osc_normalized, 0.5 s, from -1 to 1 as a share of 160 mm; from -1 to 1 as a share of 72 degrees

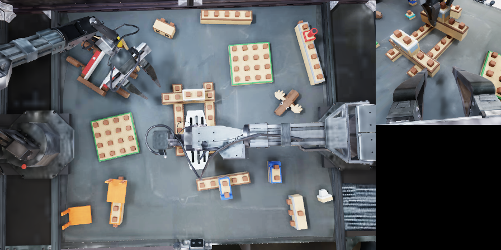R -1 -9 56, -2 1 -100, -100 0 2, 31. L 145 121 87, -65 -60 -48, -69 73 2, 43. Camera -8 15 856, 7 1 -100, -3 -100 -1

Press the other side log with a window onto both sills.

[0.008, 0.002, -0.027, 0.000, 0.000, 0.000, 1.00, 0.000, 0.000, 0.000, 0.000, 0.000, 0.000, -0.37]
